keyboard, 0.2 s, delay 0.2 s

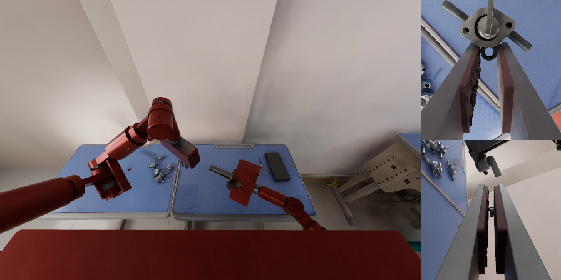R 10 506 298, -86 7 50, 13 -93 35, 3. L -104 513 321, 6 100 6, 76 0 -66, 11. Base. Head 0 48. Camera 637, 0 74 67, 100 0 0

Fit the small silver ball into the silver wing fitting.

R> a7 w1 k7 j4 x3 L> w1 x11
